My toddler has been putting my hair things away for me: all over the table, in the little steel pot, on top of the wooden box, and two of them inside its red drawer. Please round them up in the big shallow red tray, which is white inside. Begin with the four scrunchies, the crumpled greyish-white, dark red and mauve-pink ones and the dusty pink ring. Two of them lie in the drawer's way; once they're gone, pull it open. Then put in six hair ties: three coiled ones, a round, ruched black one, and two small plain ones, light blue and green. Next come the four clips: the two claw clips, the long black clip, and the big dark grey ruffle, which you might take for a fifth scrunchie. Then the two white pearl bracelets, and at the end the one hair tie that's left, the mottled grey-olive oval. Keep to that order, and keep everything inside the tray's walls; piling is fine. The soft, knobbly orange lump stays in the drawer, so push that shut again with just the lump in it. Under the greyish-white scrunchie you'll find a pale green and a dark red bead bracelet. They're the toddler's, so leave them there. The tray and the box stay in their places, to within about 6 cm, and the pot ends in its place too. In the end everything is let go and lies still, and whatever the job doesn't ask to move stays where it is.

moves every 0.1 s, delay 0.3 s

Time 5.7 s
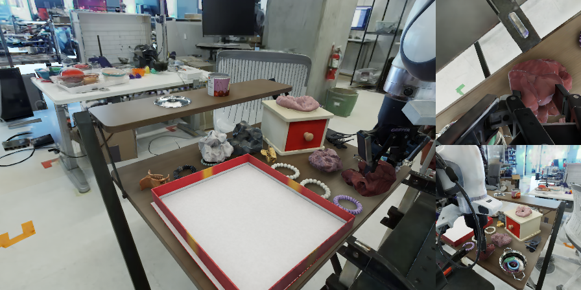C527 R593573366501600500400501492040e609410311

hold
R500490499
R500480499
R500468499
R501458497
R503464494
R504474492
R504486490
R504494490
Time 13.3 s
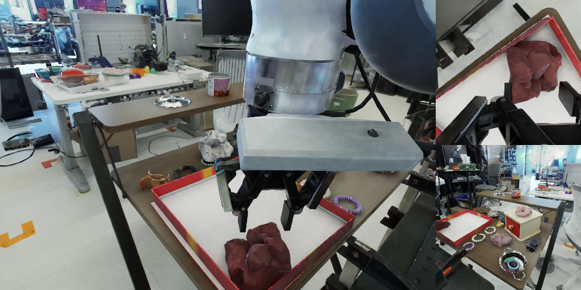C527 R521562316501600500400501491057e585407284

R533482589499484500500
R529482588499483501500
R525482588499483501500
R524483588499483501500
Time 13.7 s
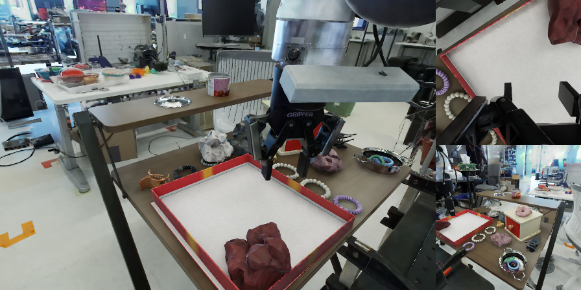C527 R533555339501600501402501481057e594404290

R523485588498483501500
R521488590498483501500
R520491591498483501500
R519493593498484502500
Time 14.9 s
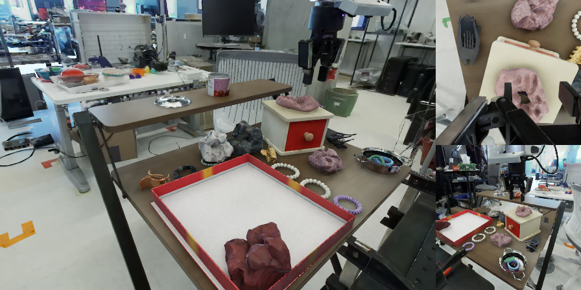C527 R567535415503600502419504442056e607415315

R485516515498496503500
R486511509499497503500
R487508508499497503500
R489508507499497503500
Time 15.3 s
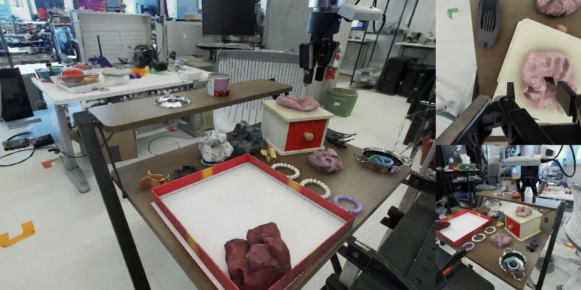C527 R570538425503600501422503437052e607422322

R491508506499498503500
R494507505
R497505503
R499501502
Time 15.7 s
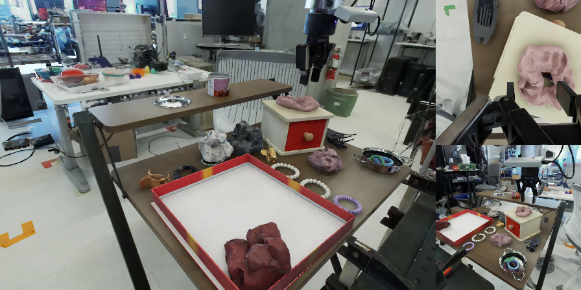C527 R567539426502600500423501436052e607424324

hold
R501497499
R502498498
R502499498
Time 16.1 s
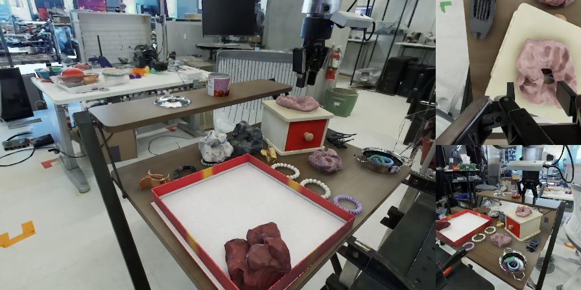C527 R566541428500600500424500435052e606427325

R502499498
R502499498
R502499498
R501499497
R501499497
R501499497
R501507498500498500500
R501516498500497500500
R500524499500497500500
R499531501
R498532504
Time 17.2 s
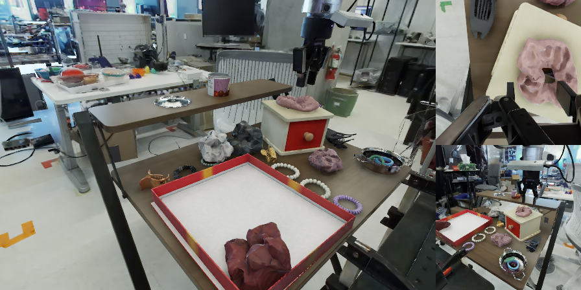C527 R566541428500600499424500435052e606427325

R497531506
R497527507
R497523508503499501500
R497516508503499501500
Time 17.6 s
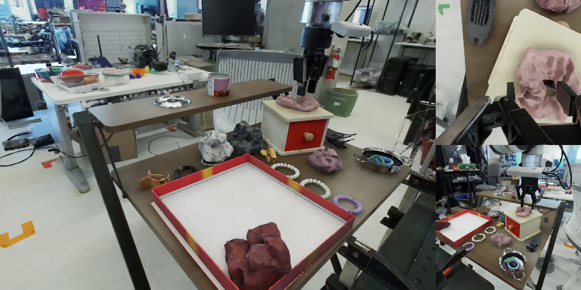C527 R567547426501600497425499433052e606429326

R497511509503499501500
R497507509
R497506509
R497506509
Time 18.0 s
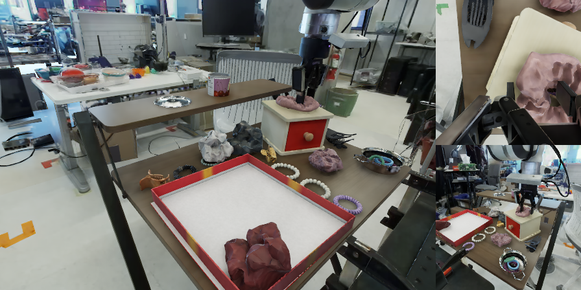C527 R567553426501600497426499433052e605431328

R497506508
R497505507502499500460
R498504505501499500460
R498502504501500500460
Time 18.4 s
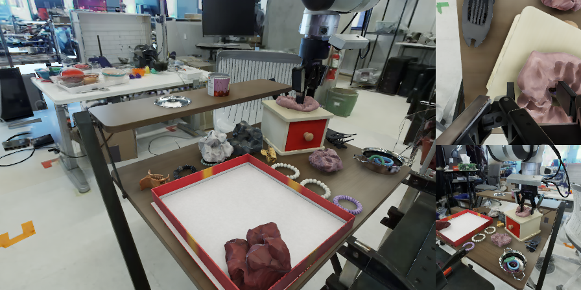C527 R567553426501600498426499433052e605432328

R499501504501500500461
R500500503500500500470
R500500501500500499470
R501500500500500499470
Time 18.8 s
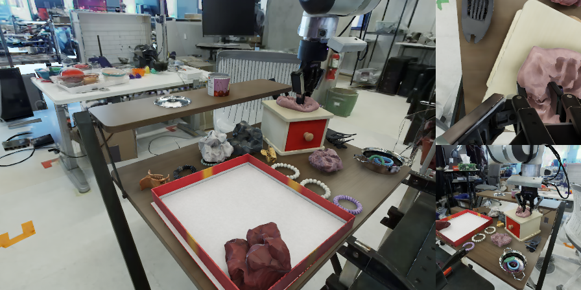C527 R566554427500600500426500433030e605433328

hold
hold
hold
hold
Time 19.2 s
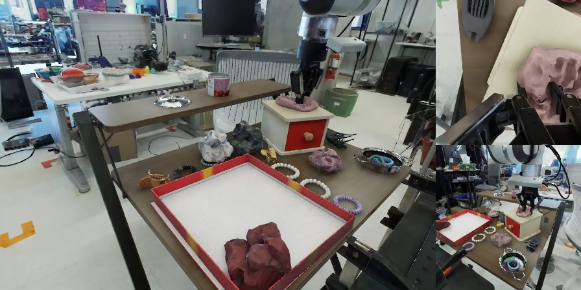C527 R566554428500600500426500433030e605433329

R501492499
R501485499
R501475498
R501467497
R502470495
R502477494
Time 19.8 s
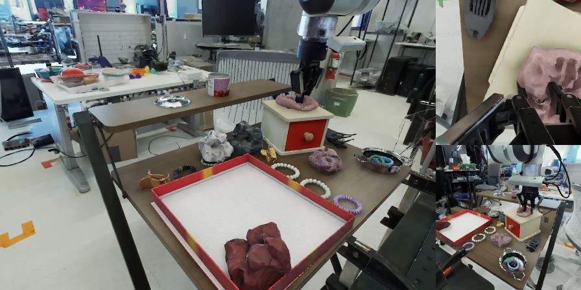C527 R566553429500600501427501432030e605433329

R502485493
R502492492
R502494492
R502494492
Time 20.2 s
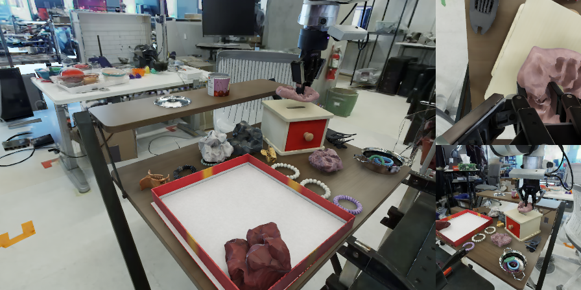C527 R566547430500600501427501432030e605431328

R502494493
R502494494
R501496495
R501498495
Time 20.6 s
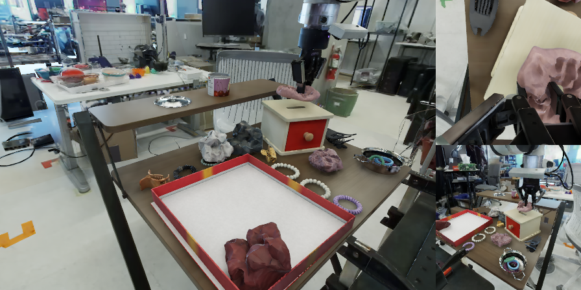C527 R566547429500600500427500432030e606430327

R501500497
R500501498
hold
hold
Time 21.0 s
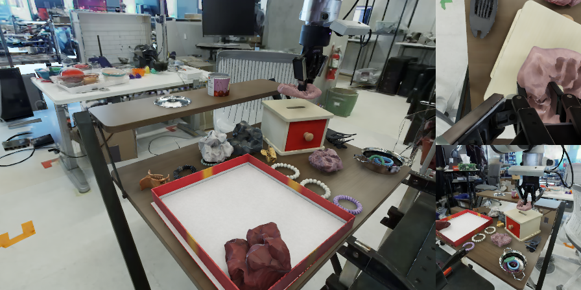C527 R566545428500600500426500432030e606429327

R499501502
R500500502
R500500503
R500500503
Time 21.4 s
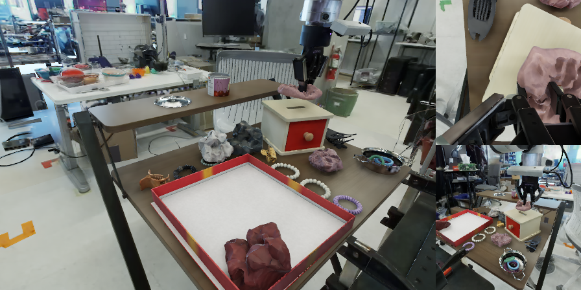C527 R566545427501600499426500433030e606428326

R500500503
R500500503
R496490497
R492480491
R480479474
R470482457
R460493438
R453502428
R451510422
R452515421
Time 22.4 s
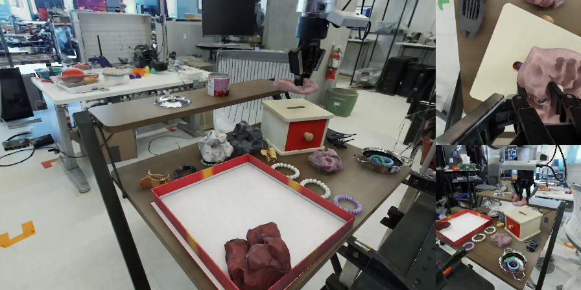C527 R560540422501600500426500433030e604424322

R454517422
R455517423
R456519426
R456521428
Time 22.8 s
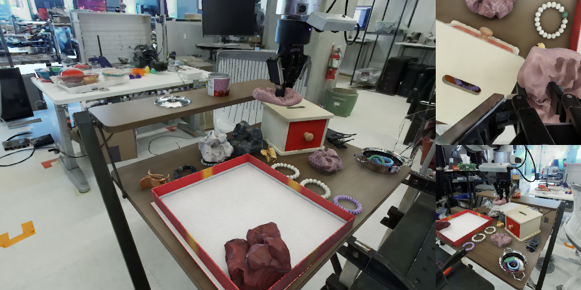C527 R543543400501600500426500432030e599417314

R459531434
R461540439
R470549455
R477556469
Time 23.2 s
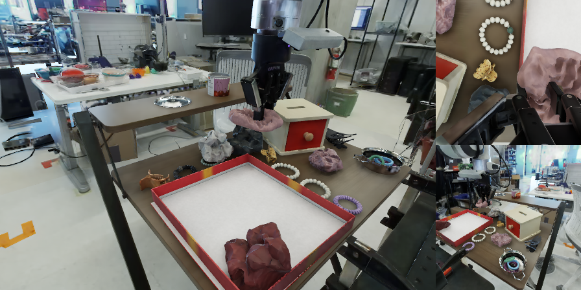C527 R528550378501600500426501432030e593415308

R486555485
R493551496
R496542504
R495535508
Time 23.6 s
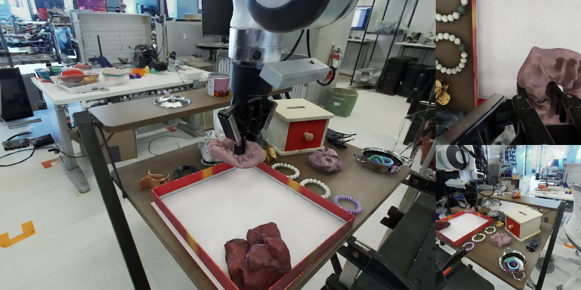C527 R519562362501600500427501432030e586418305

R493529509
R493526509
R493520509
R494514508
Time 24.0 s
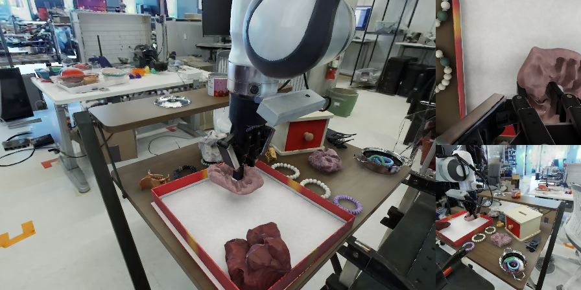C527 R519573360501600499426500432030e582424308

R494510508
R494507508
R494506507501500500517
R495507507501500500517
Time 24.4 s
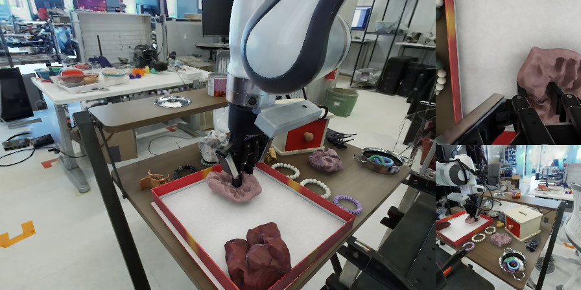C527 R519577360501600499426500432030e581427309

R496507506500500500517
R497506504500500500510
R498504502
hold
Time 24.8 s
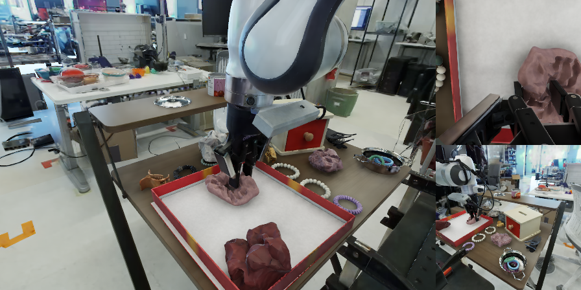C527 R518577361501600500426500432041e580428310

hold
R500498499
R501498499
R501498499
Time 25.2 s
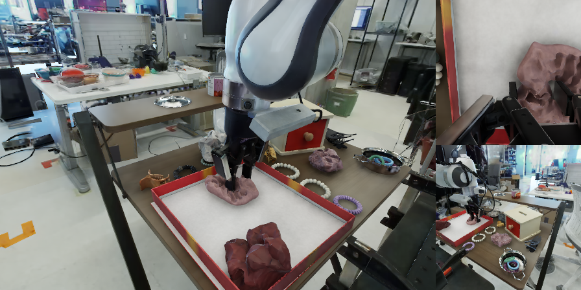C527 R517579362501600500426500432047e580430311

R501498499
R501498499
R501498499
R501498499
R501498499
R501498499
R501498499
R501498499
R501498499
R502498499
R502499499
R502499498
R502500498
R502500498
R502500498
R502500498
R502499499
R501499499
hold
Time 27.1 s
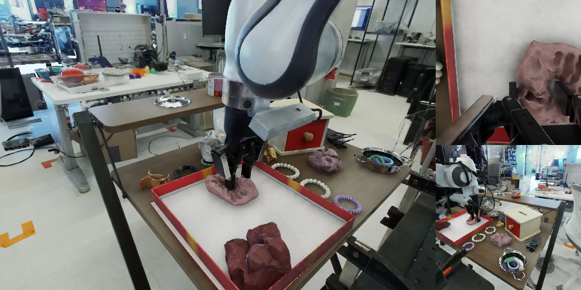C527 R517579362500600500426500432047e580430310

hold
hold
R500487500
R500474500
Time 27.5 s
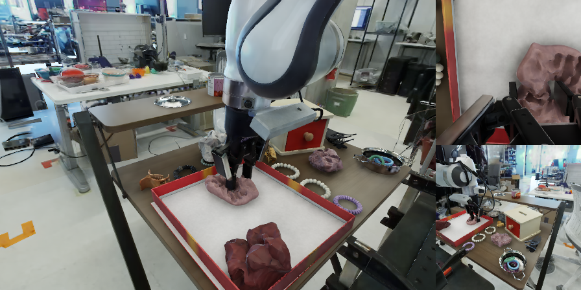C527 R517579362501600500426500432047e580429310

R509466504500505500508
R518462507500509500508
R543469514500513501515
R563477520499516501508
R581487526499516501513
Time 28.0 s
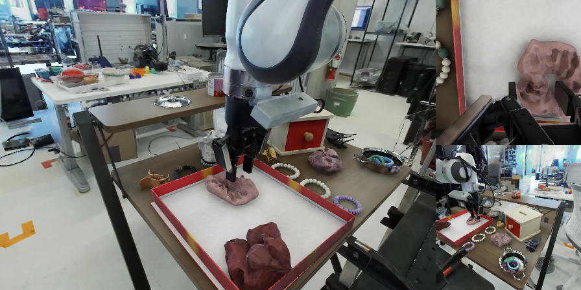C527 R518573363501600500426501433052e582426309

R589492531499515502506
R589495532500515503514
R587496532500515503509
R579497530501514503514
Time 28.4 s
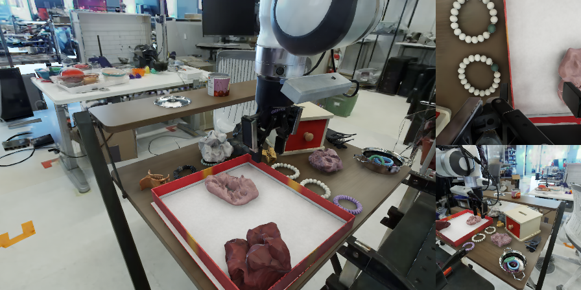C527 R536566369503600500417503444067e590418308

R571497528501513504507
R554505523502510504509
R540513518502508504500
R520513512502505503500
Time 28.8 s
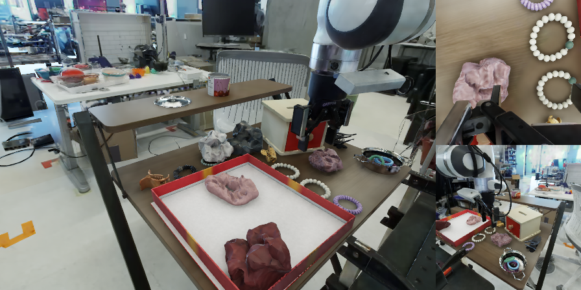C527 R564565379504600498410503457083e601414311

R505511508502503503500
R496509507502501503500
R494507507502500503500
R494507507502500503500
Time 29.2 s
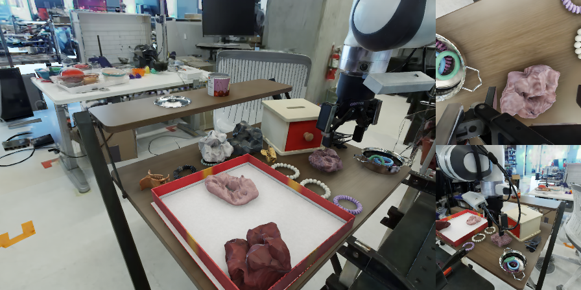C527 R578566383503600498406502465089e606413313

R494507507502500503500
R494507506
R496506504
R497504504
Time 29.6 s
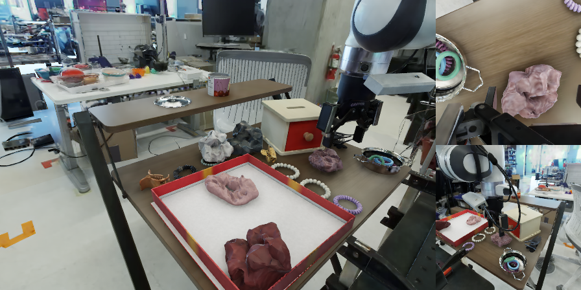C527 R578566383502600499406501465089e606414314

R499501504
R500499504
R500499503
hold
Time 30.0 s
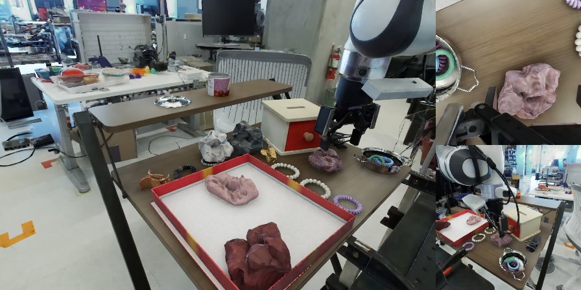C527 R577568384500600500406500465089e606415315

hold
hold
hold
hold
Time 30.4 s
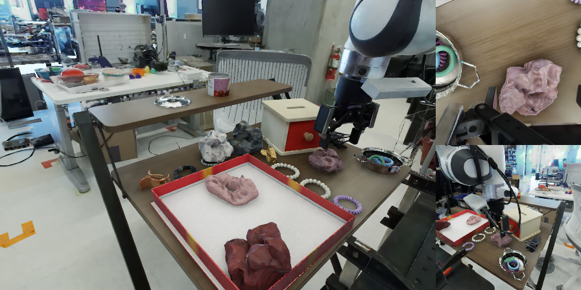C527 R577568385500600500406500465089e606415316

hold
R500509500500501499500
R500518500
R500527500
R499532502
R499532503
R498529504
R498524504
R497520504
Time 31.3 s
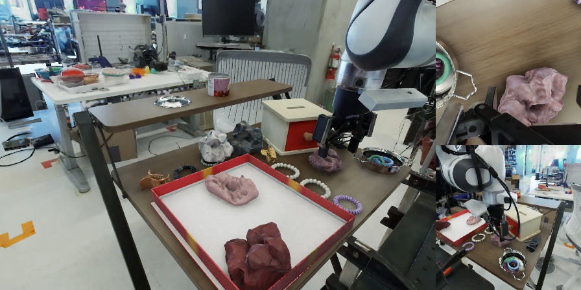C527 R578575384501600499406500465089e605419318

R497513504
R497507504
R498502504
R498500503
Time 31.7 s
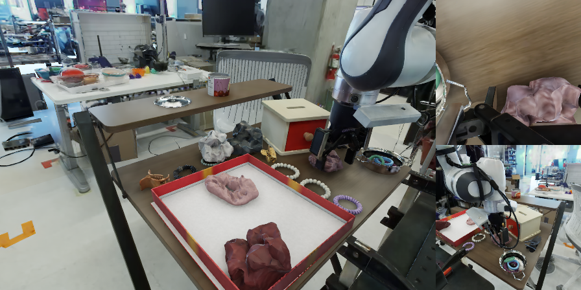C527 R578582384501600498406500465089e603424322

R498499502
hold
R499500500501502500460
R500500499500502500460
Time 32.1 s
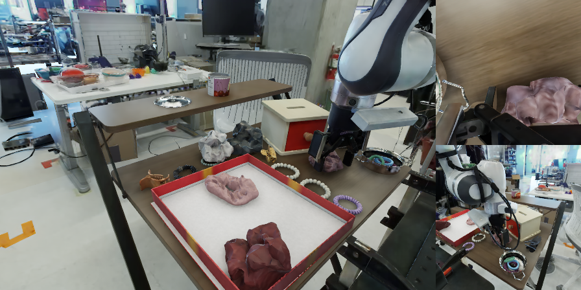C527 R577583384501600499406500465089e603425323

R500500499500501500460
R500500498500501500460
R500500498500501500460
R500500498500500500460
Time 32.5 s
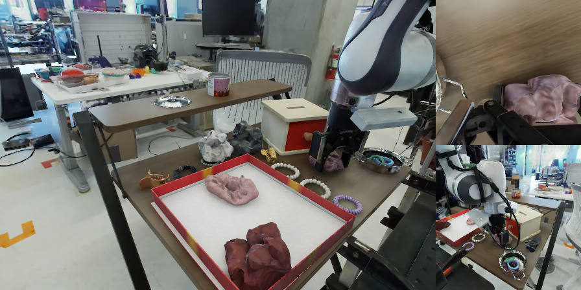C527 R577583385500600500406500466071e603425323

R500500498500500500460
R501500499500500500460
hold
hold
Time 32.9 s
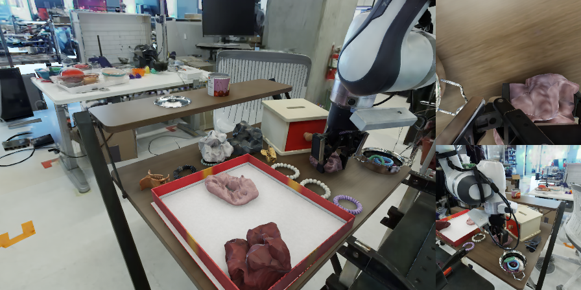C527 R577583385500600500406500466061e603425323

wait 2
R501490499
R500480500
R500467500
R501456499
R502461496
R503470493
R504482492
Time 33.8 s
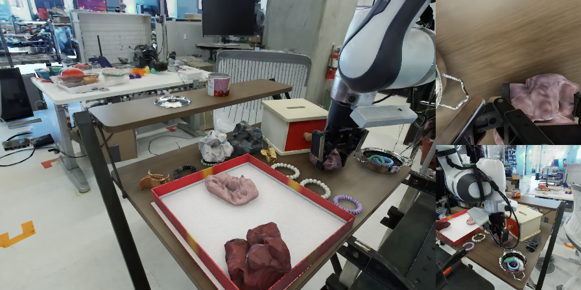C527 R576581386500600501406500466061e603424322

R505490492497500498490
R504494493497500498490
R503494494
R503493497
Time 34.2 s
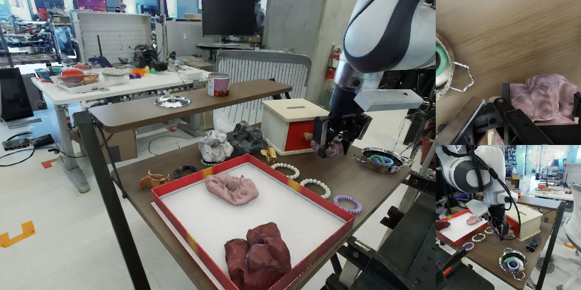C527 R576574386499600502406500467061e605419318

R502493499
R502495500
R501498499
hold
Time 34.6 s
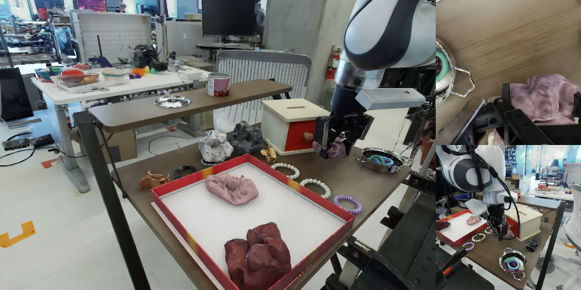C527 R577573385500600500406500467061e605418318

R501502500
R501502501
R500501502
R500501502
